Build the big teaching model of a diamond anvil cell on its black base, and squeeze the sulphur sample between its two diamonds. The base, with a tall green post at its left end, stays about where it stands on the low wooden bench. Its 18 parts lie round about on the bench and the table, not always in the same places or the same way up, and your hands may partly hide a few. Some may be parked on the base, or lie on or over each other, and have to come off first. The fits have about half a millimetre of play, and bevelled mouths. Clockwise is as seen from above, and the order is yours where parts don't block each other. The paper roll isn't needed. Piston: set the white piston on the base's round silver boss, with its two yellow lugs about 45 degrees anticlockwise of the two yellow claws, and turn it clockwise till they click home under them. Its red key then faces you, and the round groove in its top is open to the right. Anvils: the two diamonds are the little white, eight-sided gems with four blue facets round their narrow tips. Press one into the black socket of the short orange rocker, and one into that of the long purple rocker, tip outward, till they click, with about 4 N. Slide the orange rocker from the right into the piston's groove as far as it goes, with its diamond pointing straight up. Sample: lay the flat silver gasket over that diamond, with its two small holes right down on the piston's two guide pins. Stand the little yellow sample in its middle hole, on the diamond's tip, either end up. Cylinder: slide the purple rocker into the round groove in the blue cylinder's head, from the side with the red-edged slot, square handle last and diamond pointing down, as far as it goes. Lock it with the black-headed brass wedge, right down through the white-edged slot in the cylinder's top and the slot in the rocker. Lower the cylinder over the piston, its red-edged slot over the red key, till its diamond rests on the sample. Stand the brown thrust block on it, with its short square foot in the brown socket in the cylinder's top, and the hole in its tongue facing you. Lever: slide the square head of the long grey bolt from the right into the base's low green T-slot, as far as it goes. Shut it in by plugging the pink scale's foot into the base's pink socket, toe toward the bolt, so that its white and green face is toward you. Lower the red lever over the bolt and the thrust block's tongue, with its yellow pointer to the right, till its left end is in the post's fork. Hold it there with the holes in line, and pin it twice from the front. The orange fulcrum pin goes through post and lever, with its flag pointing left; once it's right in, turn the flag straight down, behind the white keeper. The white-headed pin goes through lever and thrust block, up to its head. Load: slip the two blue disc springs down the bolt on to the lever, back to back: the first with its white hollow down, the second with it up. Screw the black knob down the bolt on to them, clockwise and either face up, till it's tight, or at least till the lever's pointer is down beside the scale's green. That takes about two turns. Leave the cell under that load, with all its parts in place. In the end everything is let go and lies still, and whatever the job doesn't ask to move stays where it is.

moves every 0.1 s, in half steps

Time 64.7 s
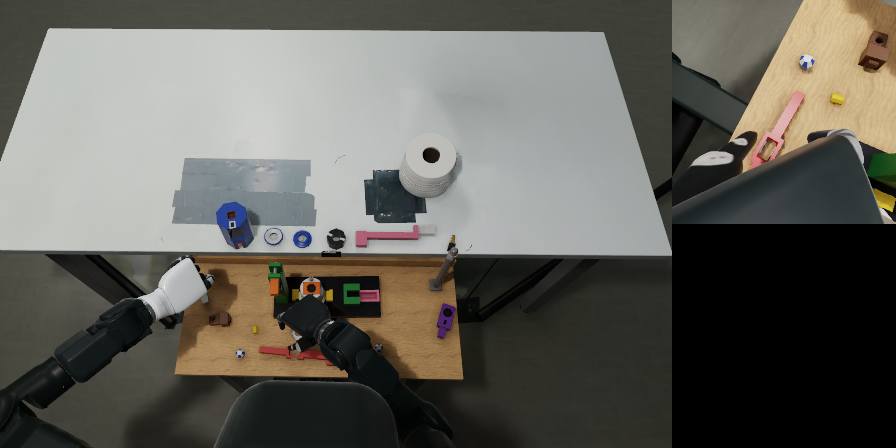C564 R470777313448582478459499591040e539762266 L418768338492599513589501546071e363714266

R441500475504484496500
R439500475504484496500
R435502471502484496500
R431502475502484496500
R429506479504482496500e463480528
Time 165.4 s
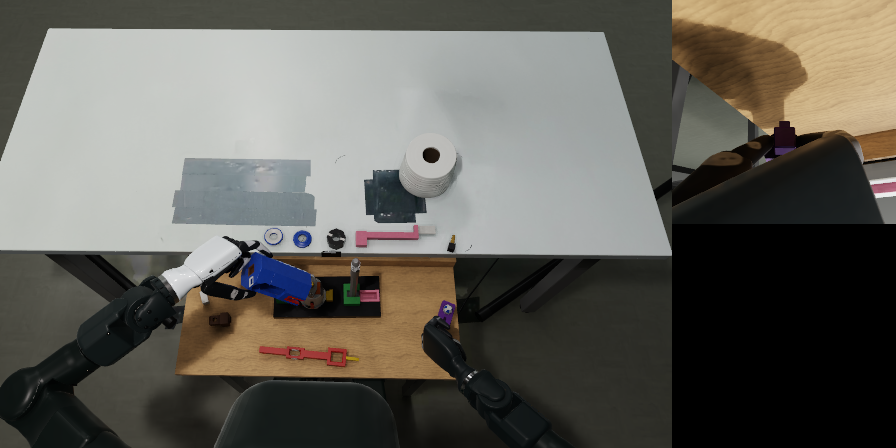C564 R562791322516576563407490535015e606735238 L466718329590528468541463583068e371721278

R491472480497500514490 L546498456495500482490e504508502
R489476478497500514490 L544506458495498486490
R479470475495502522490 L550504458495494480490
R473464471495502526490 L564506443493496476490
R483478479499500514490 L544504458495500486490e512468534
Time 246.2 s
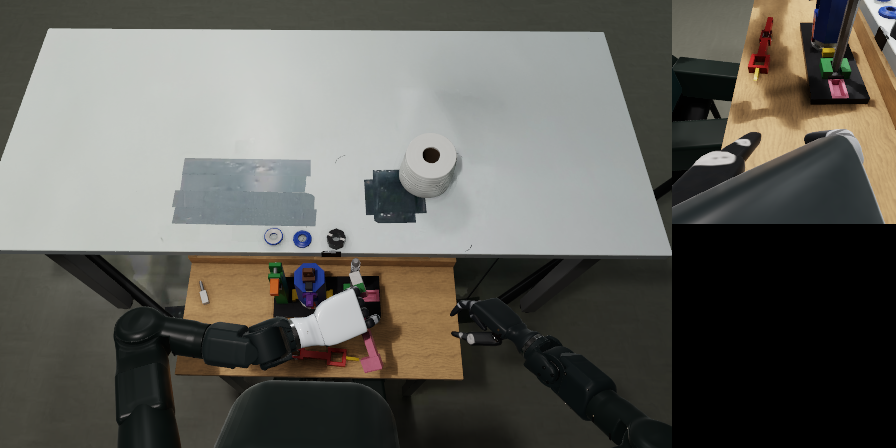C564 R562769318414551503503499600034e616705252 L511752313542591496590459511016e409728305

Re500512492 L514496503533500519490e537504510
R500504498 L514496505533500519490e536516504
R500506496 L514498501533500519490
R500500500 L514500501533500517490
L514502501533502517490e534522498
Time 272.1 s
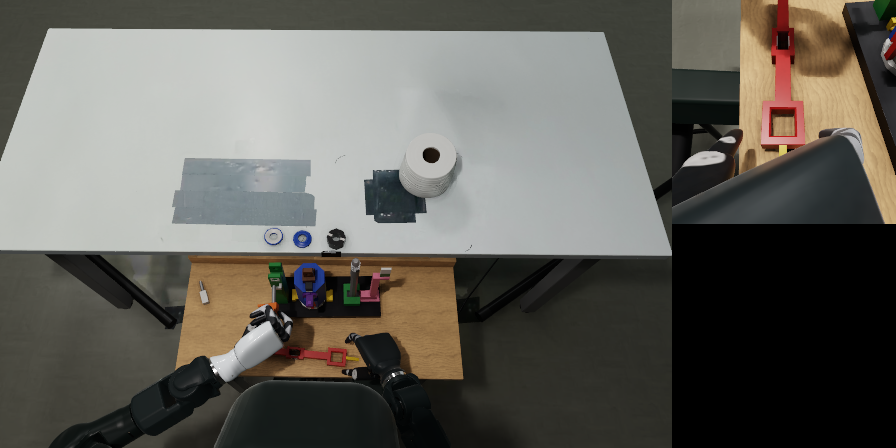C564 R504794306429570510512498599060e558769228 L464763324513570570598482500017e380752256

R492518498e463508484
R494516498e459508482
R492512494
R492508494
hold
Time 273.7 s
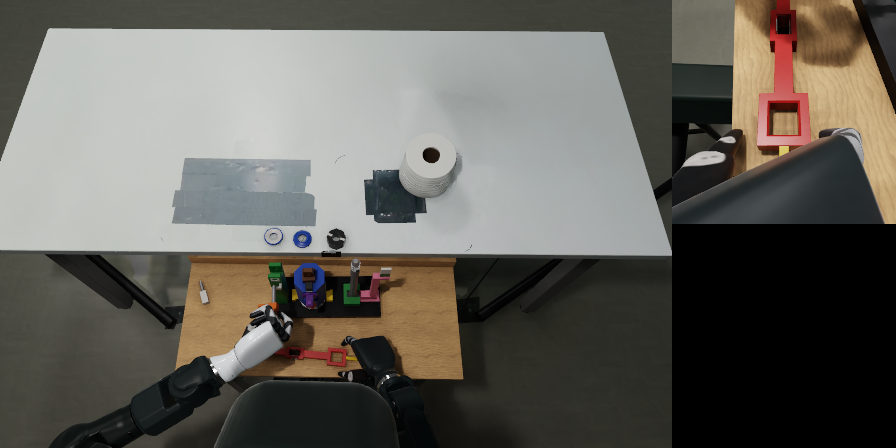C564 R502801306429570509512499599060e549770225 L464763324513570570598482500017e380752256

R498502500500500500460
R498500500500500500460
R500500500500500500479
R500500500500500500485
R500500500500500500485
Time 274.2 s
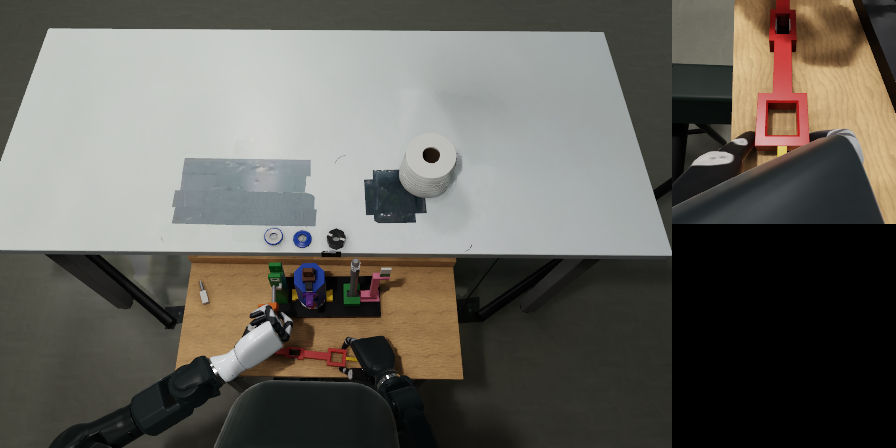C564 R502801307429570510512499599039e549770225 L464763324513570570598482500017e380752256

R500500500500500500485
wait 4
R500476502
R502450504502498502490
R502434506512488509490
R506434506519478515490
R516440499521474515490
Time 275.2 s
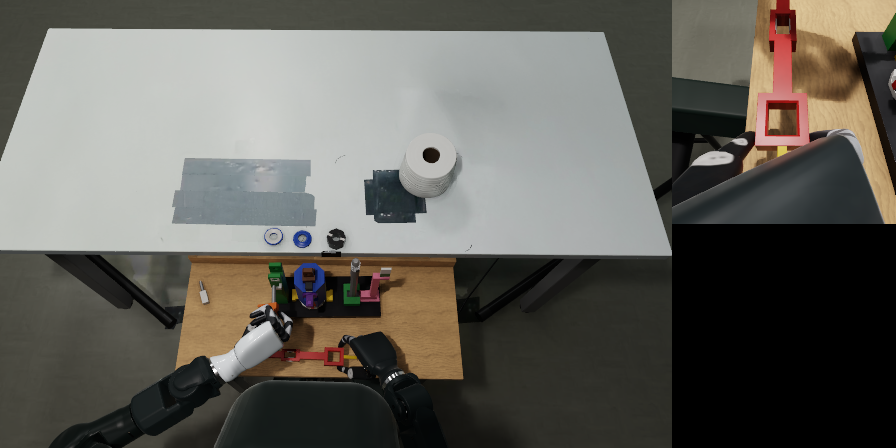C564 R501791305422563506502494600039e554769226 L464763324513570570598482500017e380752256

R524440499521474513490
R526438497517472513490
R528436497517470513490
R528430497517468511490
R530428497512468509490e600454552
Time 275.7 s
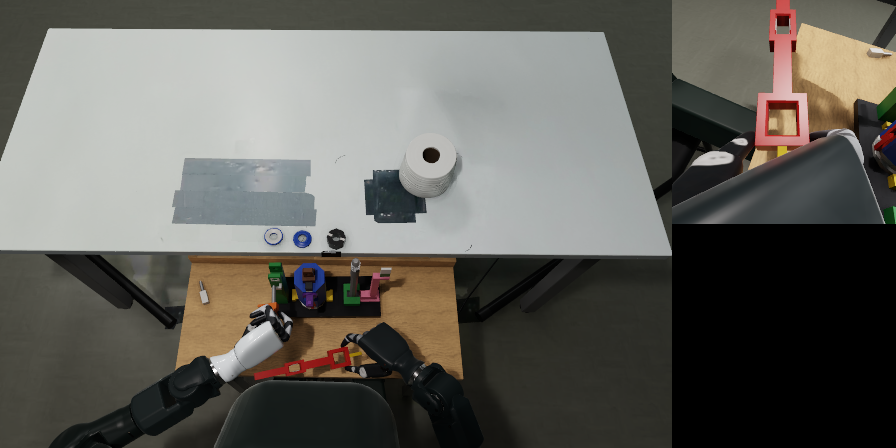C564 R504777303414551493481481596039e568766230 L464763324513570570598482500017e380752256

R532420495510466508490e609442565
R536414494510464504490
R540402496506464500490
R538392492504464498490
R538384500502470492490e584404588
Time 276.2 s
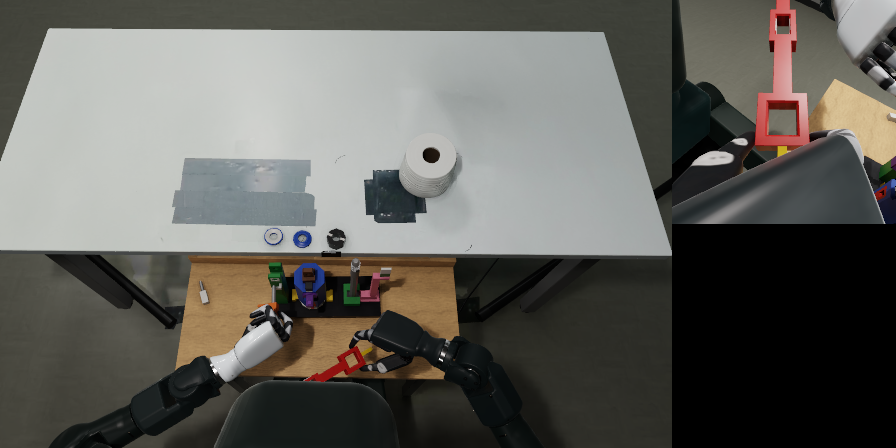C564 R511753299416543465453477585039e589750247 L464763324513570570598482500017e380752256

R538382506499476488490e576396589
R543386522497484480490
R546386536497492478490
R541412556499500480490
R535438570501506482490
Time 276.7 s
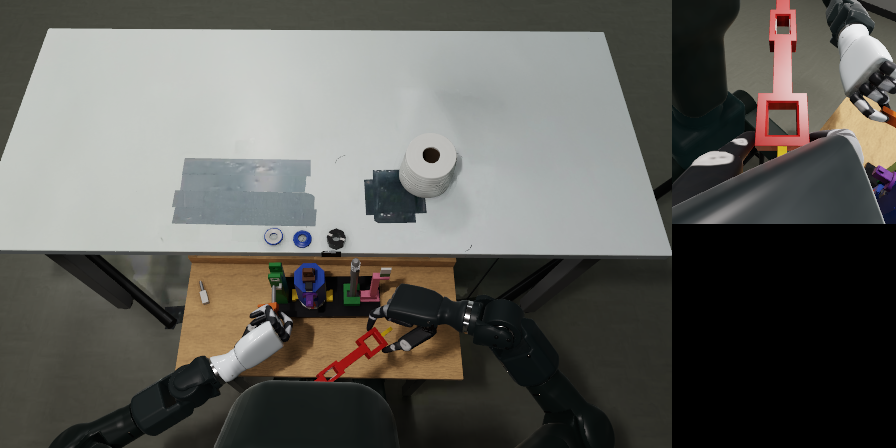C564 R520730304426550455443489581039e600730265 L464763324513570570598482500017e380752256

R529454575497508484490
R523468573497512484490
R518478579499516484490
R516486579499516484490
R505486578499520486490
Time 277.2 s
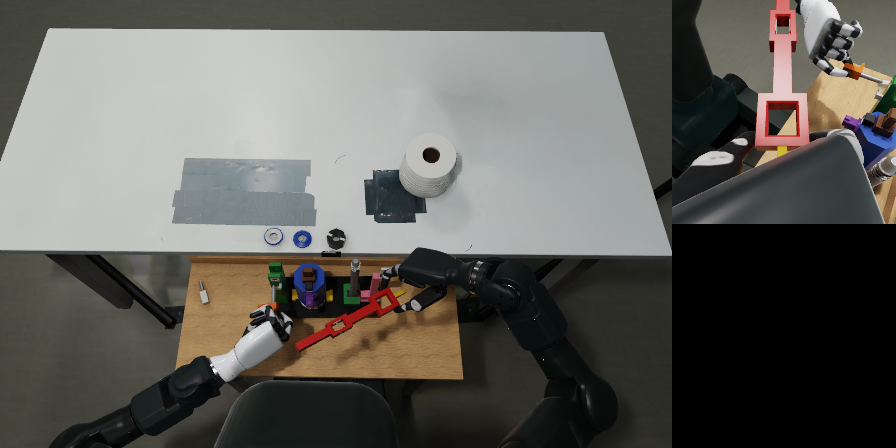C564 R526727322428558462453500588039e599720276 L464763324513570570598482500017e380752256

R496486578499524488490e486458543
R489486563502520490490e488462537
R479486561504524490490
R465484566506530490490
R466488540504518494490
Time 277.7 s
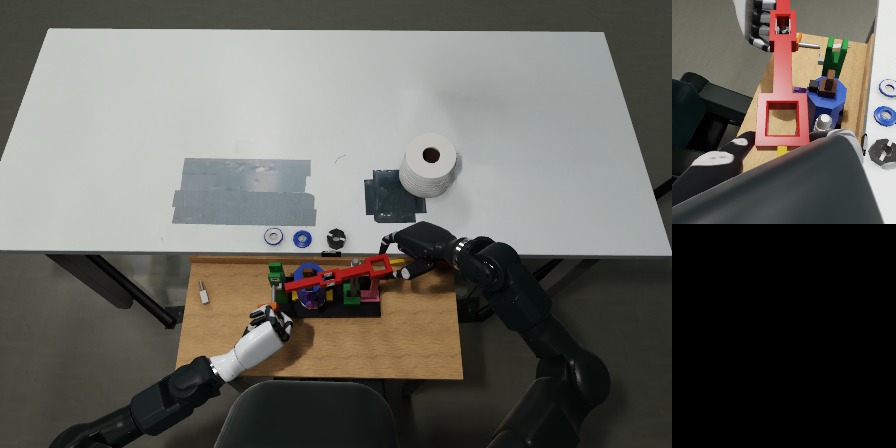C564 R523727337427565478475505597039e595714283 L464763324513570570598482500017e380752256

R453492528506516496490
R453502532508524494490
R457504522506516496490
R454514504502510504490
R462534498498512504490
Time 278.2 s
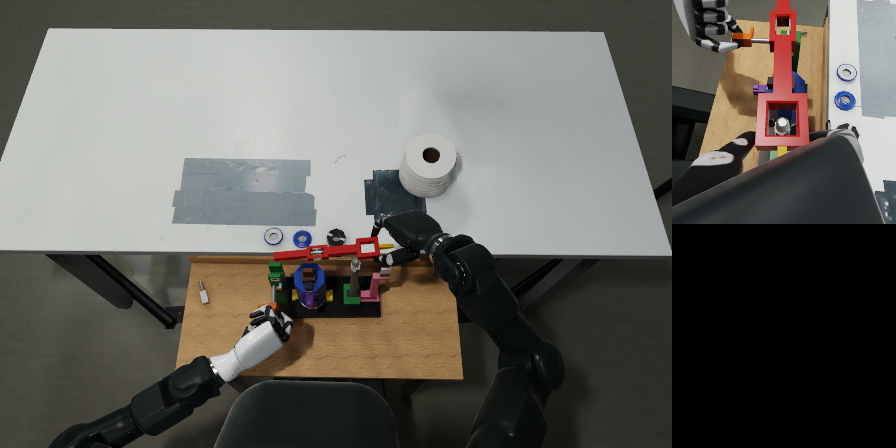C564 R518726345430571496493498600039e582723290 L464763324513570570598482500017e380752256

R458542490496510506490
R463536488498506504490
R478518495498506504490
R486514495
R492514496
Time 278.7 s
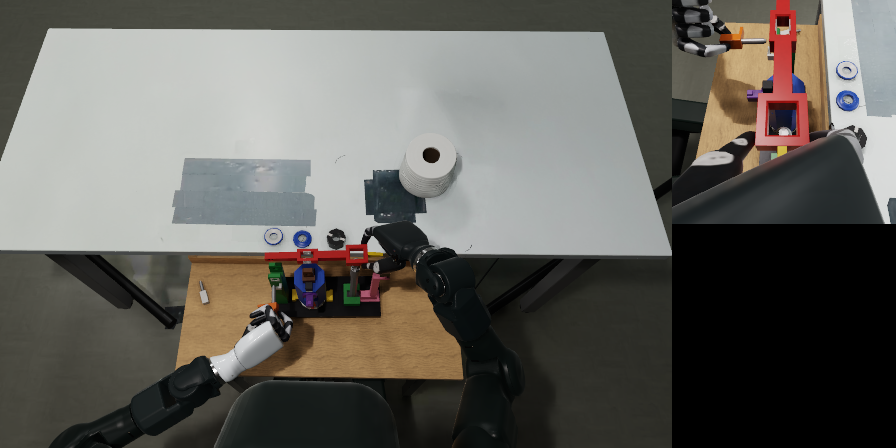C564 R512733344429570500500499600039e570736289 L464763324513570570598482500017e380752256

R496514498
R500516500502502502490
R500516500
R498512498
R498506498
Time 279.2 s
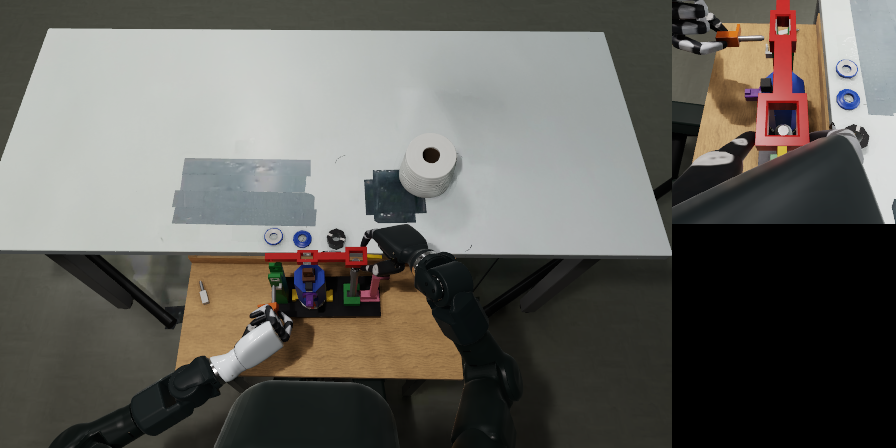C564 R512736344428569501501499600039e569739287 L464763324513570570598482500017e380752256

hold
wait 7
R500522500
R500540498498500500490
R500552496
R502540496
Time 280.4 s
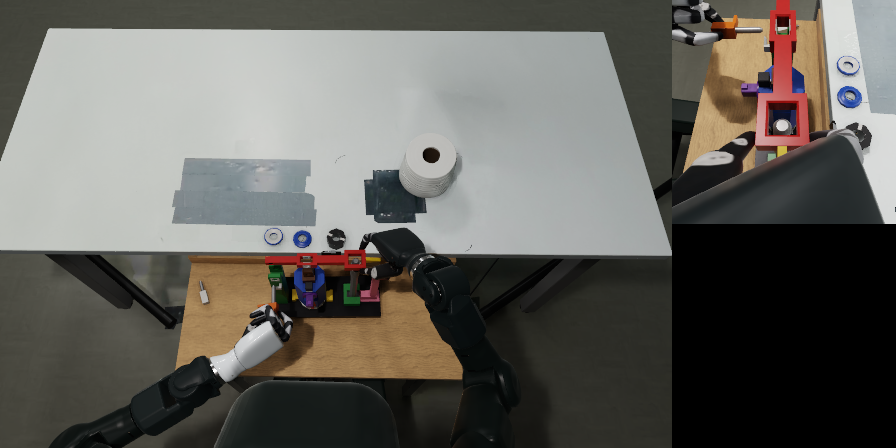C564 R512741344428569502501498600039e569742284 L464763324513570570598482500017e380752256

R502532496
R502528498
R500528498
R502526498496502498490
R500522498
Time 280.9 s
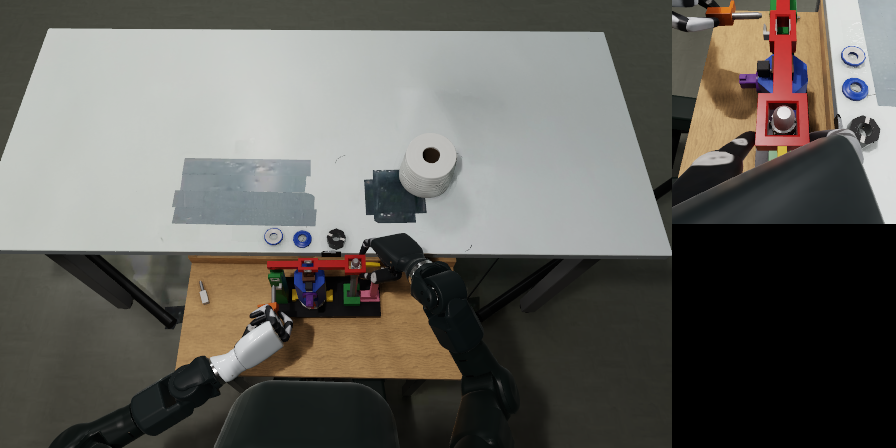C564 R512747344428570502501499600039e569745281 L464763324513570570598482500017e380752256

R500520500
R500520500
R502518498e488514491
R502512498e488512495
R498508498
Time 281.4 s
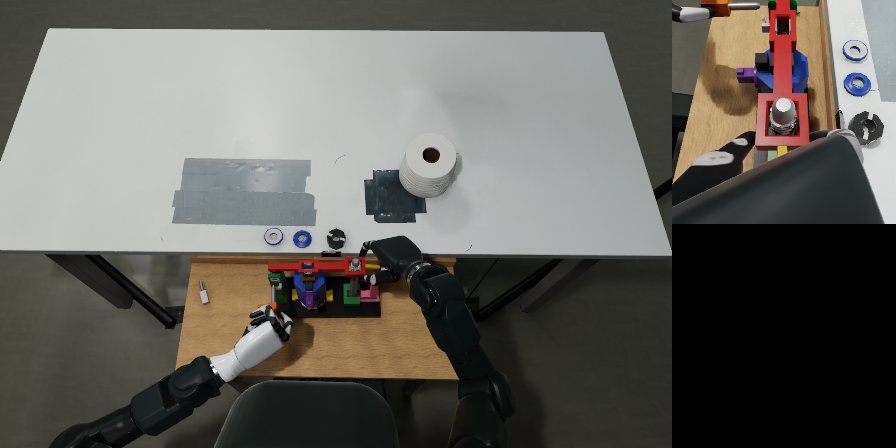C564 R512750344429570502501499600039e567747280 L464763324513570570598482500017e380752256

R498504498
hold
hold
hold
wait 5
R502510500
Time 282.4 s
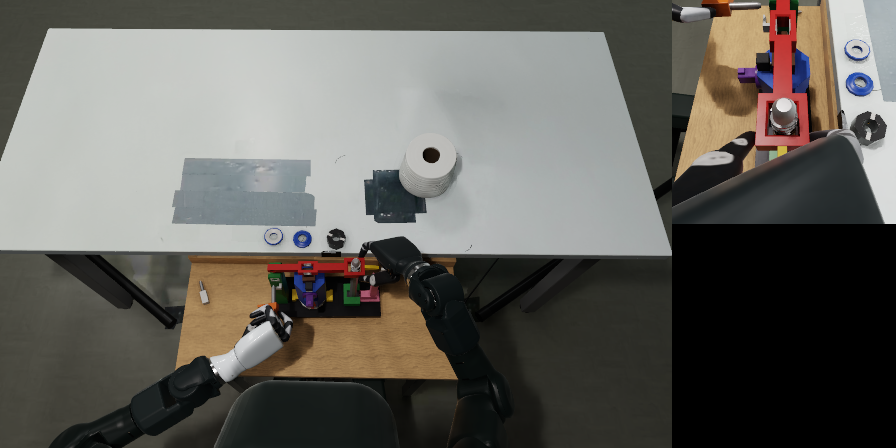C564 R512750344429570501501500600039e567747280 L464763324513570570598482500017e380752256

R502518500
R502520500
R500518500498500502490
R500518500
R500518500
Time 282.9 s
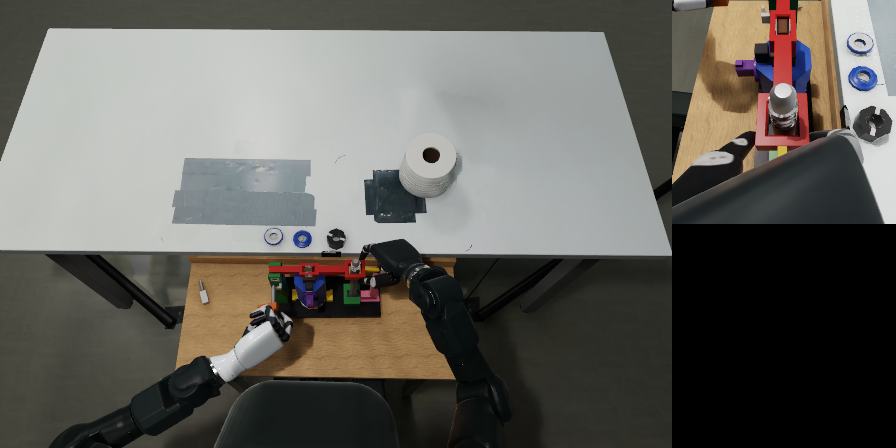C564 R512754344428570501501501600039e567748278 L464763324513570570598482500017e380752256

R502516500
R502516500500500502490
R500510500
R500506500
hold
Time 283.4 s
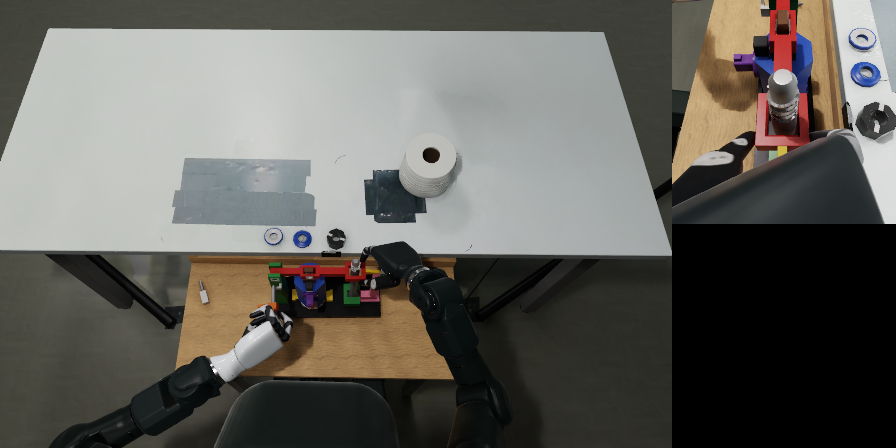C564 R513756344428569501502501600039e567750277 L464763324513570570598482500017e380751256

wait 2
R502496502 L500498508500506502490
R504494502 L501496514498510502490
R504494504 L497494520500510502490
R502494502 L497496522
R502496502 L499498520
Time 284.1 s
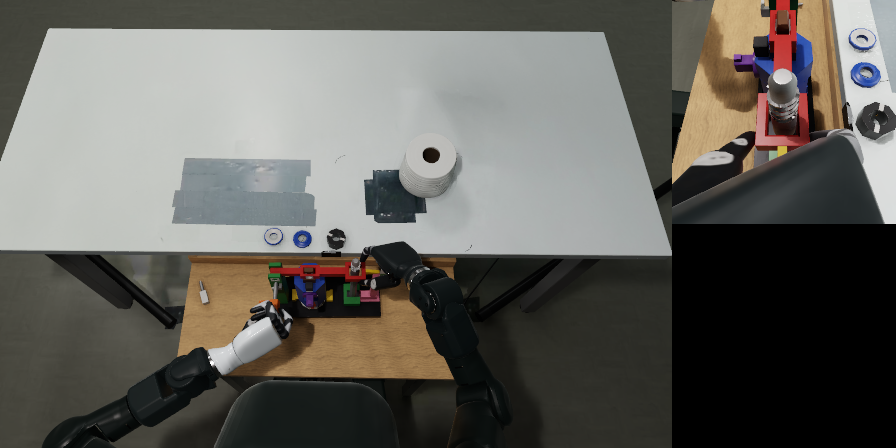C564 R513757344428569500502501600039e567750277 L464763326517570569598483494017e379749259

L501500518
L503498516
L501500512
L500500510
L500502508
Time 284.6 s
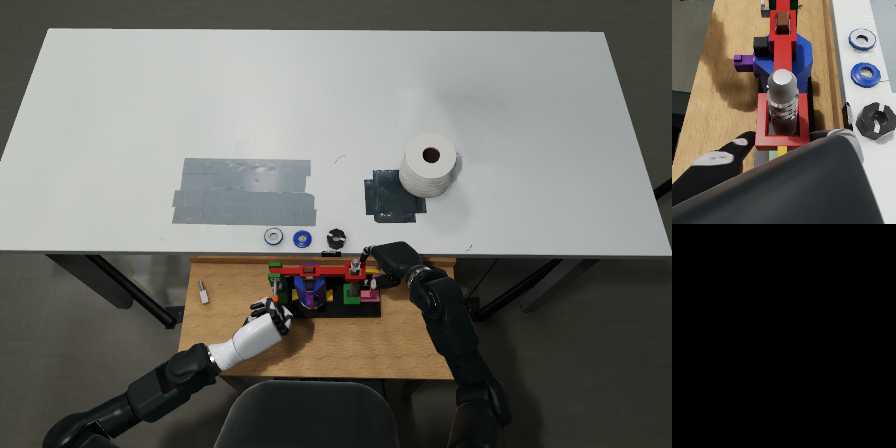C564 R513756344427569500502501600039e567750277 L464762327517570569598483493017e379748260

L500502508
L500504504
L500504502
hold
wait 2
L496500506
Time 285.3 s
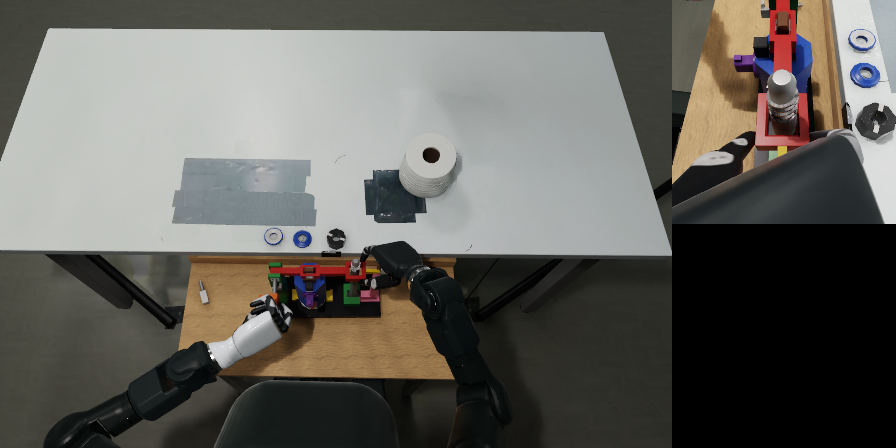C564 R513756344428569500501501600039e567749277 L464762329517570570598483494017e380749261

L492498510
L491498512
L495498514
L497500516
L499500512
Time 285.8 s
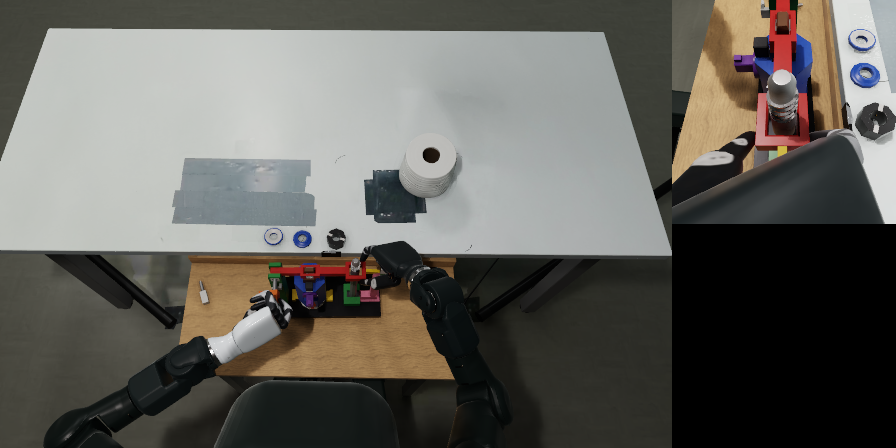C564 R513756344428569500501501600039e567749277 L464762331518570569598482493017e380748262

L497500512
L500500500
L500500500500500500490
hold
hold
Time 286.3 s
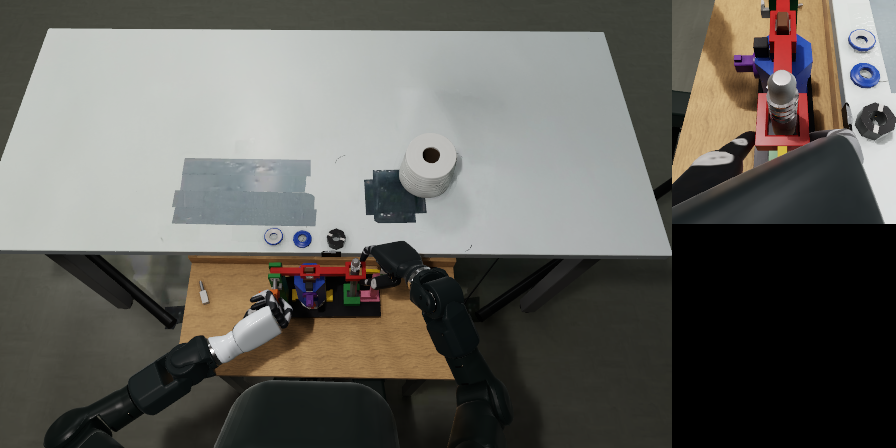C564 R513756344427569500501501600039e567749277 L464762331518571569598482493017e380748263

hold
R496500500 L496500498
R494500500 L496500494
R494500498 L498500494
R494500498 L498498496
R494500498 L498498496
R494500498 L498498496
R494500498
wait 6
R502498500500498502490
R504498502
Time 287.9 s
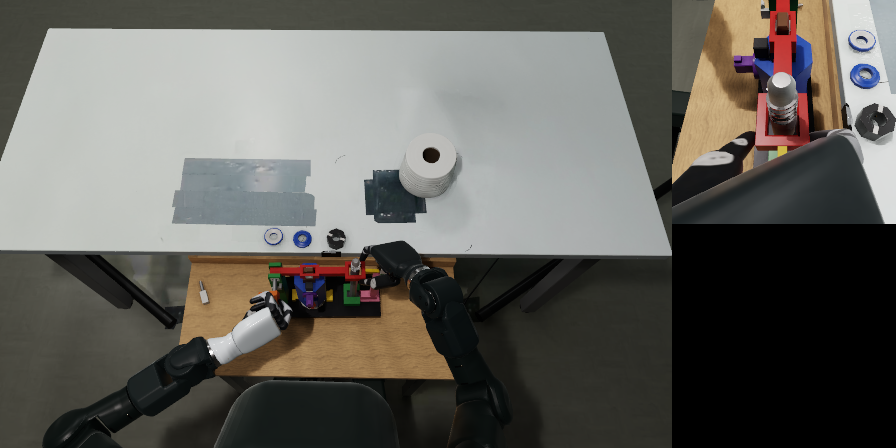C564 R512756344427569500501501600039e567749277 L464762330518571569598483492017e380748262

R504500502
hold
hold
hold
L498498506
L494496510
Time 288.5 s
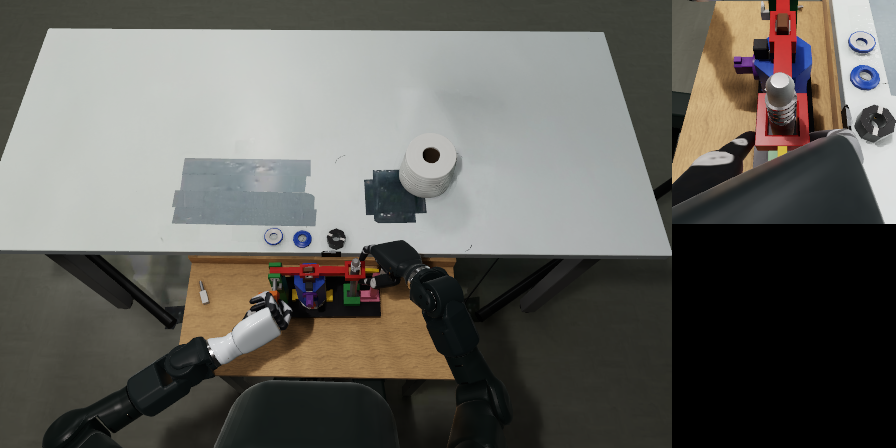C564 R512756345427568500501501600039e567749277 L464762330518571568598482492017e380748262

L493496514500500502490
L495496518
L497496524
L497496522
L497496522
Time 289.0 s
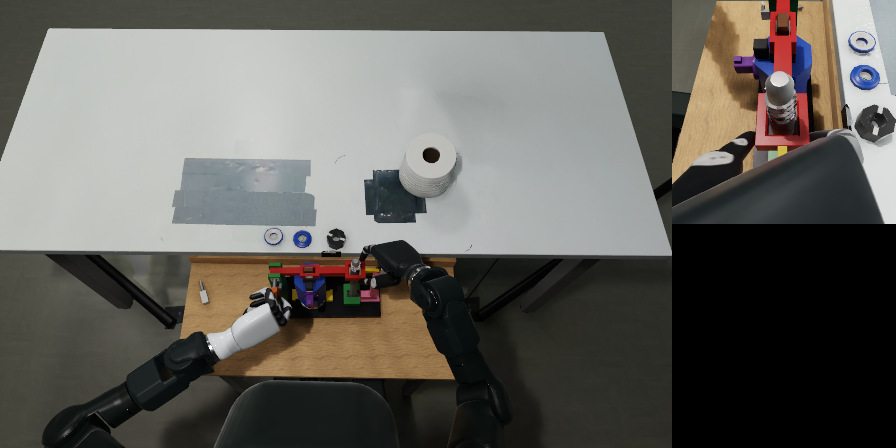C564 R513756345427568500501501600039e567749277 L464762332518571568598483491017e380747264

L497496524
L497498520
L497496522
L497498522e501492518
L497496520
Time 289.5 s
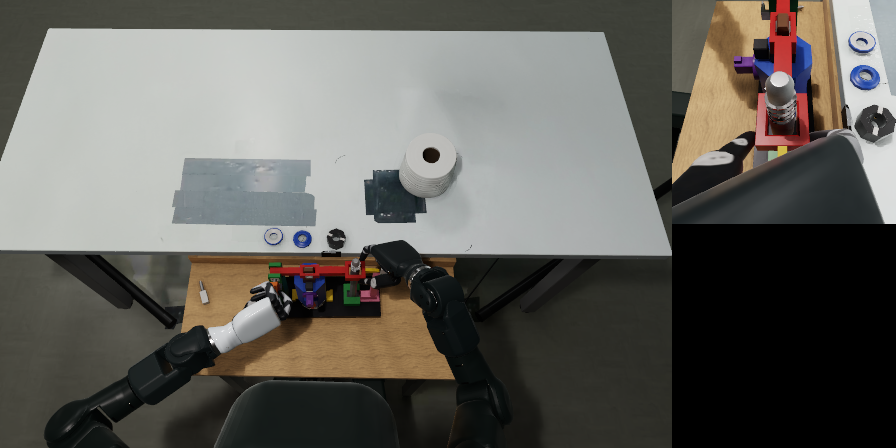C564 R513756345427568500501501600039e567749277 L464762335518571568598483492017e380746266

L499498516
L499498514
L499498512
L498498510
L498498508
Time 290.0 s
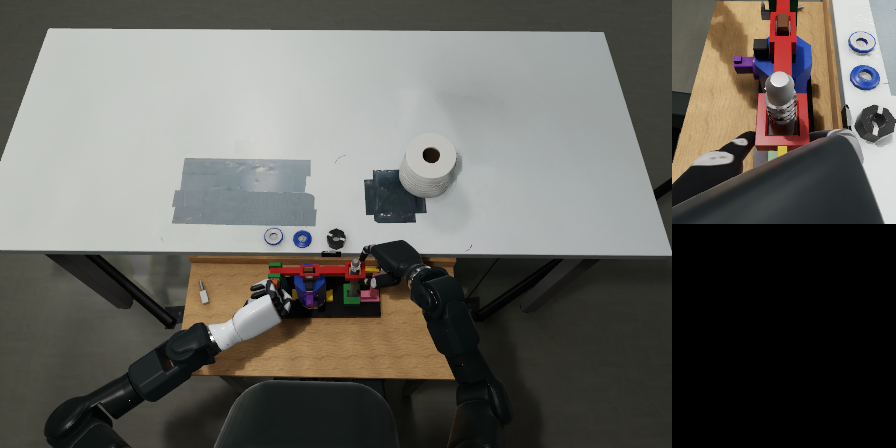C564 R513756345427568500501501600039e567749277 L464762336518571568598484492017e380745267

L498498508
L498498506
L498498504
L498498504
L498498504
hold
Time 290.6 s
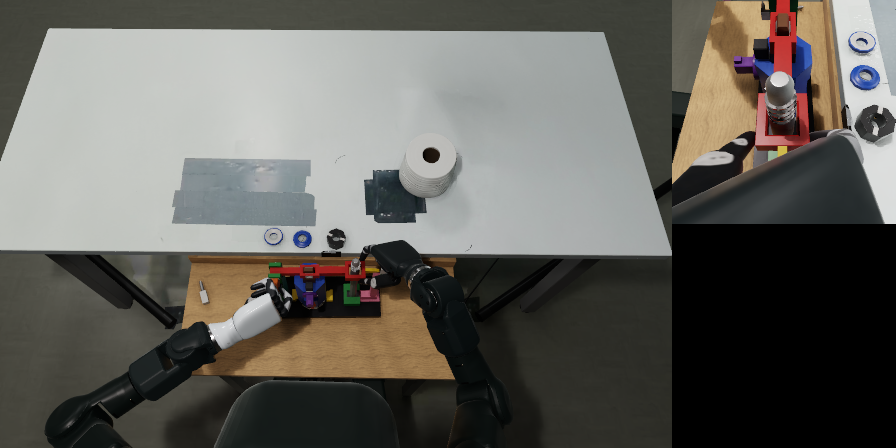C564 R513756345427568500501501600039e567749277 L464762337518571568598483492017e380745268

hold
hold
L502502498502500490490
L504506494501500478490
L504508494501498476490
L504508494499498472490
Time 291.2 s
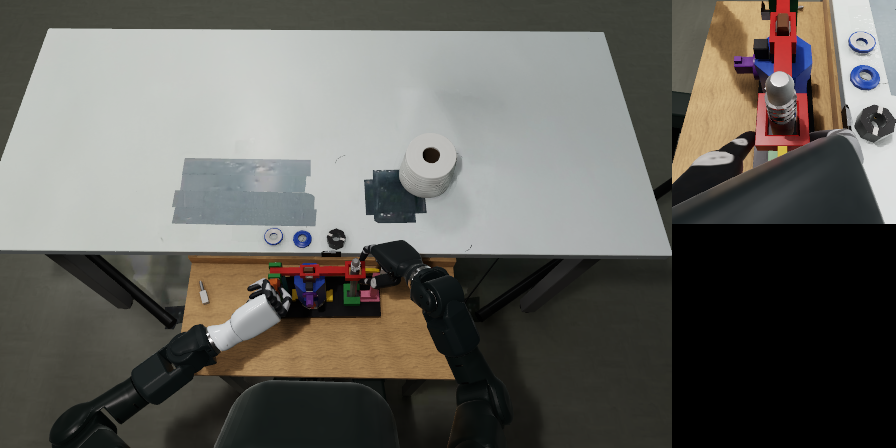C564 R513756345427568500501501600039e567749277 L465762337526568569595471492017e382749264

L502506494498498466490
L502506494498498462490
L502506496498498462490
L504506496498498462490e550558456
L504504496498498462490e560562453
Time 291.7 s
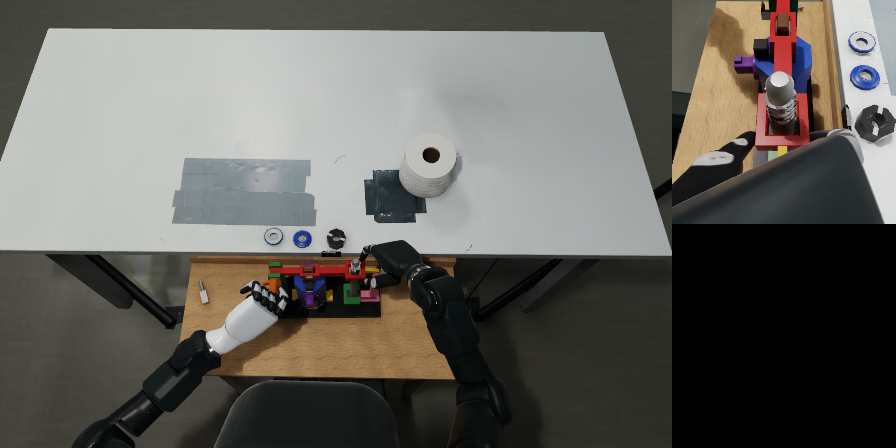C564 R513756345427568500501501600039e567749277 L466762337545557569583444492017e389759257

L504504496496498460490
L502506496496498460490
L504506496496498462490e564546465
L504504496496496462490e574546465
L502502498496496458490
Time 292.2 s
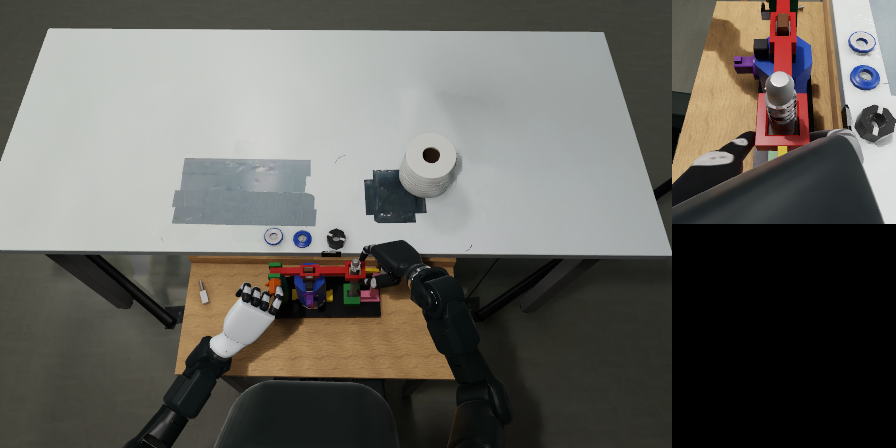C564 R513756345427568500501501600039e567749277 L468761337560541569561421494017e403769250

L504504496496498458490
L504502498498498462490
L504502498498498462490e571526481
L504502498498498460490e577526481
L504500498496498458490
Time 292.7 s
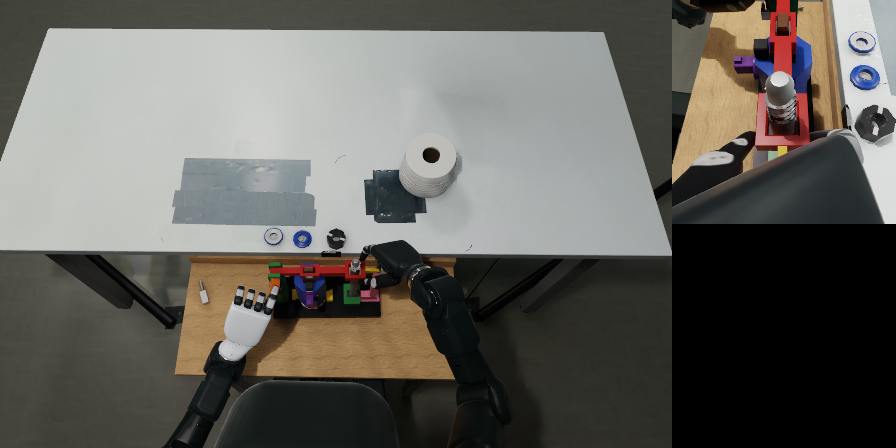C564 R513756345427568500501501600039e567749277 L469760337568523569536407495017e416774247

L504500498496498460490
L504500498496500460490
L504500498496500460490
L504500498498500460490e564508493
L502500498499500476490e546506494
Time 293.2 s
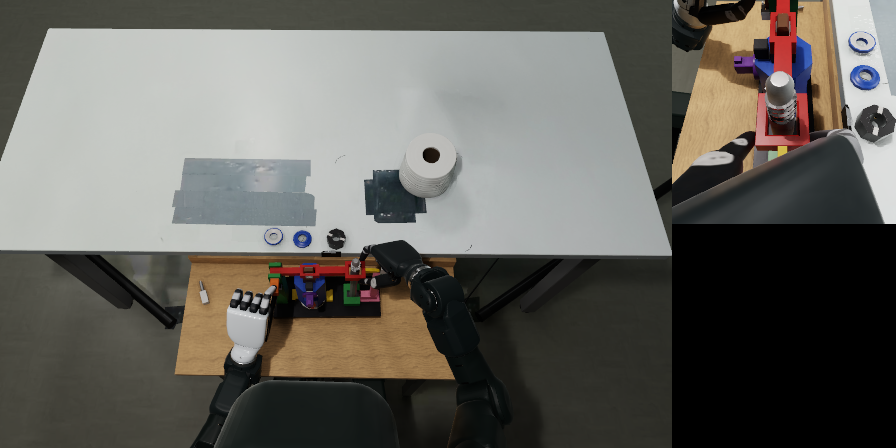C564 R513756345427568500501501600039e567749277 L470758337572502569505400497017e429777246

L502500500497498488490
hold
hold
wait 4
L506498494500502498490
L507496488502502500490
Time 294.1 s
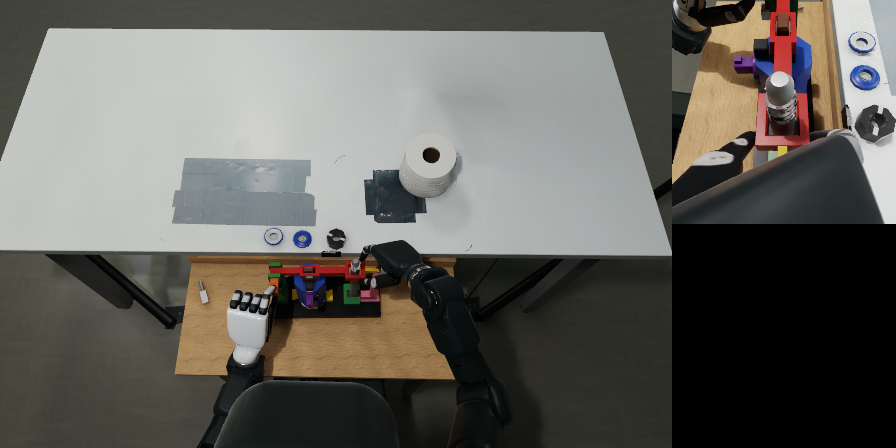C564 R513756345427568500501501600039e567749277 L470758337571499570501400498017e432777246

L508496490502502500525
L506498490502502500525
L506498492502502500519
L506494492504502500506
L506494494
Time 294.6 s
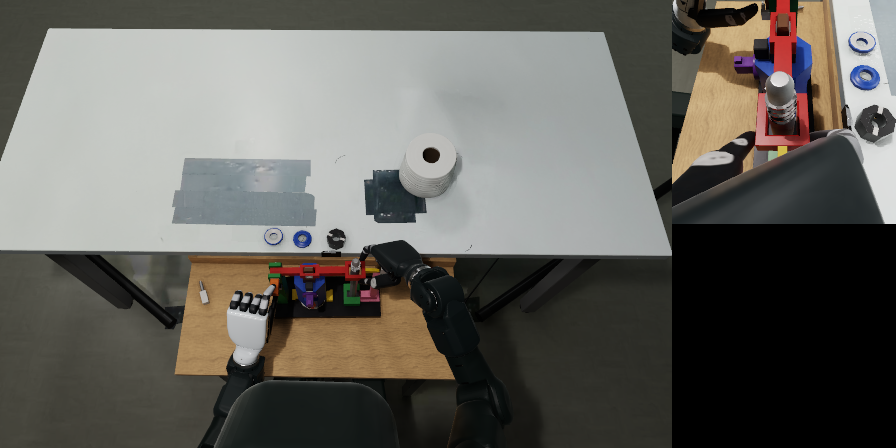C564 R513756345427568500501501600039e567749277 L470758337571499570501400498033e432777245

L506494494
L504494494
L504496496
hold
hold
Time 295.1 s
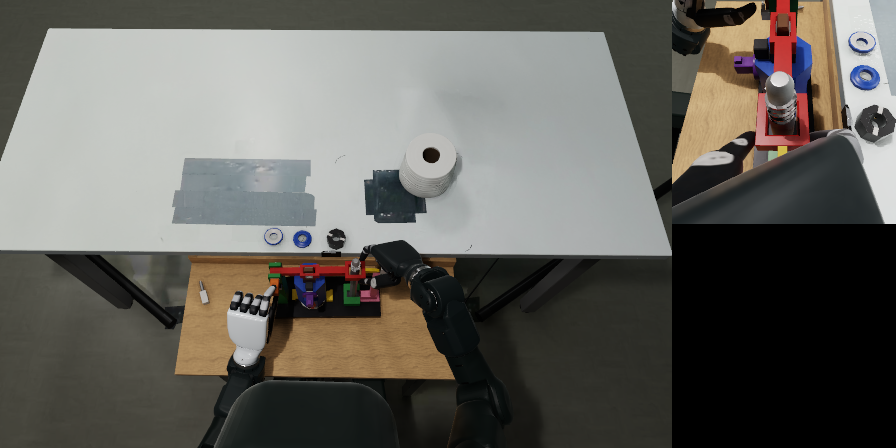C564 R513756345427568500501501600039e567749277 L470758336572498570500400497033e432777245

hold
hold
L479502481
L460502464
L442514459495498514500
L436522463491496528500
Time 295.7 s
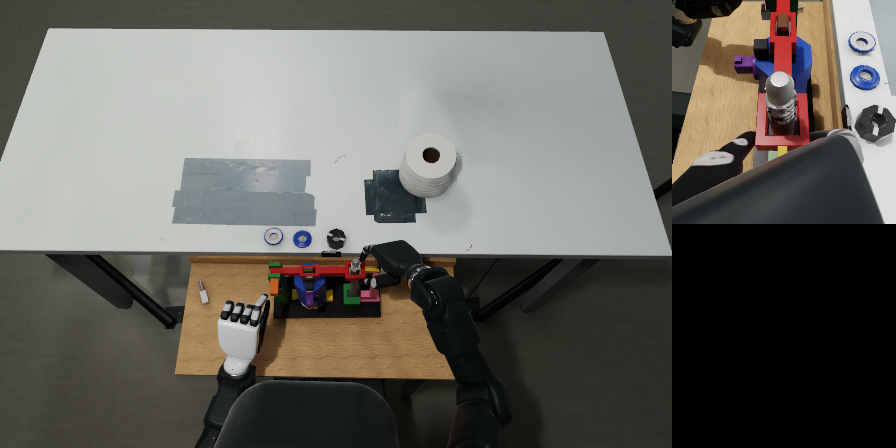C564 R513756345427568500501501600039e567749277 L464759330572502570505400498033e426777239

L433532475490496537507
L433538487490496538507
L436542497488496541505
L438540503488494541500
L438542507490494540500
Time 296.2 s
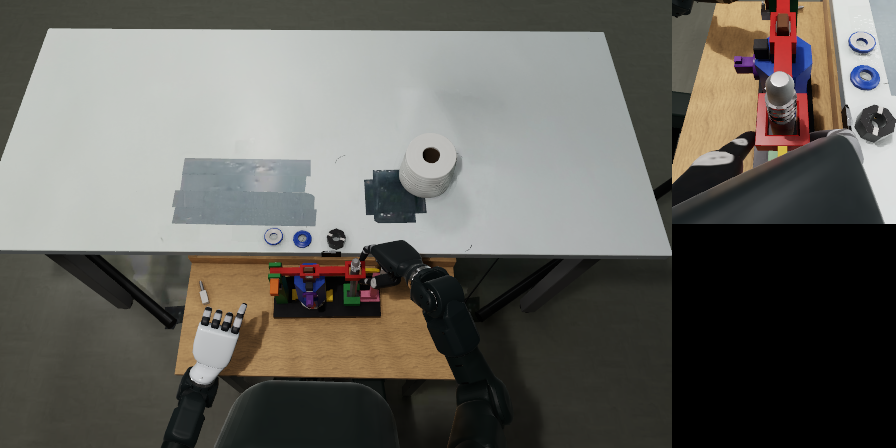C564 R513756345427568500501501600039e567749277 L450769328564530571536407507037e409773233

L436542509490496540500
L437542513490496540500
L437544515490494542500
L441542517490494540500
L443540519490494540500
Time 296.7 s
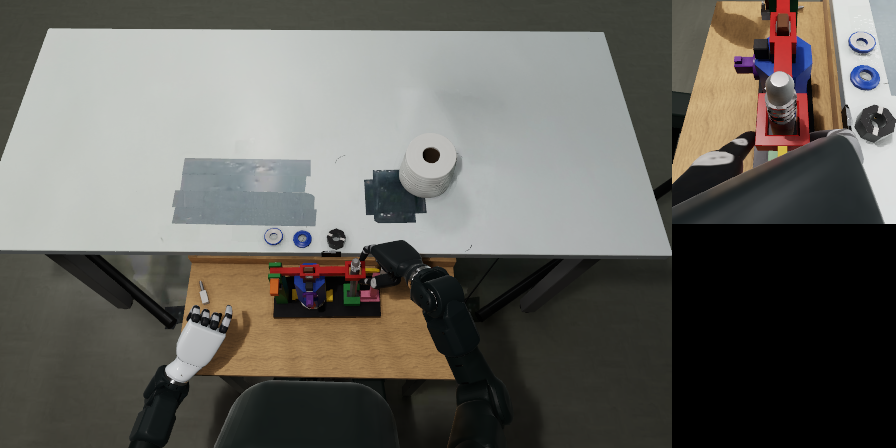C564 R513756345427568500501501600039e567749277 L437781330547555569564425516037e397768234

L443540519490494540500
L443538521490494540500
L445540522490494540500
L451538522492494536500
L465524516495496524500
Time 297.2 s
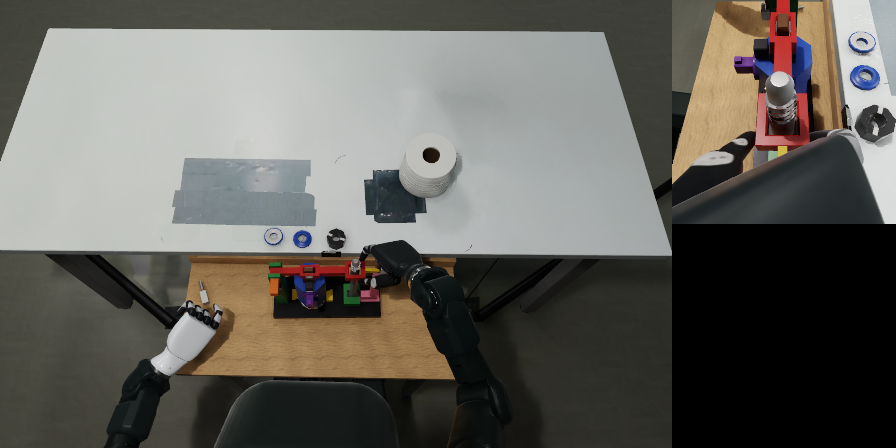C564 R513756345427568500501501600039e567749277 L424792334524572565583450524037e389763236

L473520515497496520500
L475520517497496520500
L477520517495496518500
L479516515497498516500
L485510513499498512500
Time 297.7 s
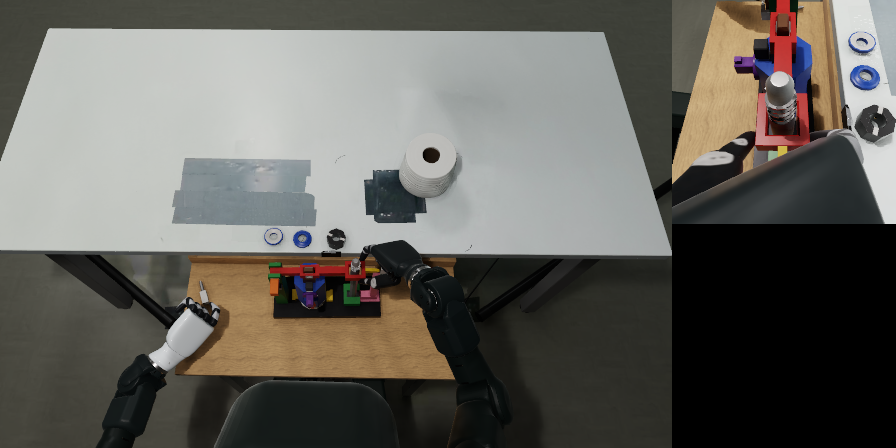C564 R513756345427568500501501600039e567749277 L419797336513577563589463527037e388761239

L488508511498498508500
L493508512498498506500
L491512512498498508500
L491512512498498508500
L493512512498498508500
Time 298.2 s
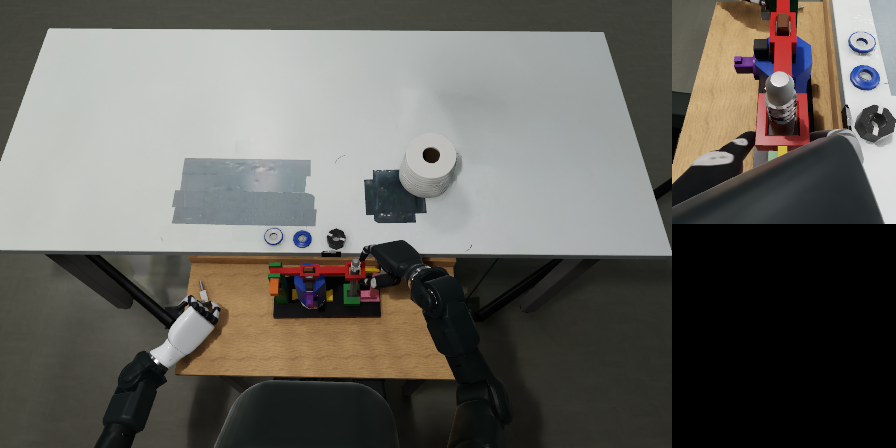C564 R513756345427568500501501600039e567749277 L418800338508578561591469528037e388761241

L492506510
L494500508
L494498504
L494500504
L494500504
L494500504
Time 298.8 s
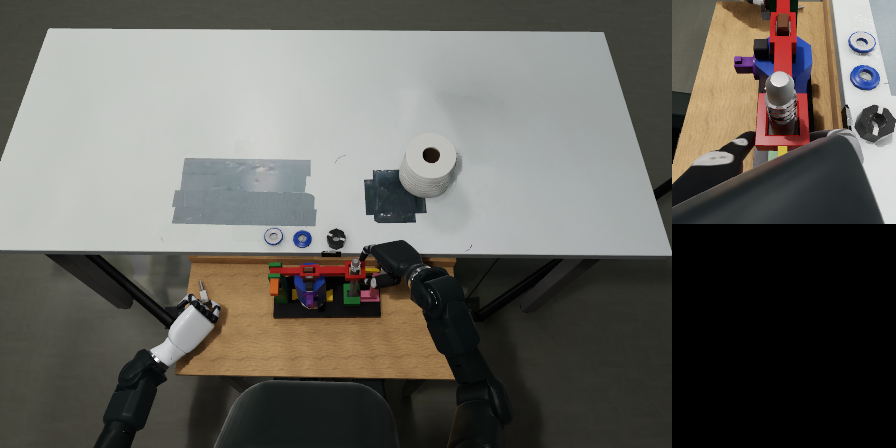C564 R513756345427568500501501600039e567749277 L417800339507579561591470528037e388761242

L498498502
hold
hold
hold
L498502508496500510500
L497504514493500522500
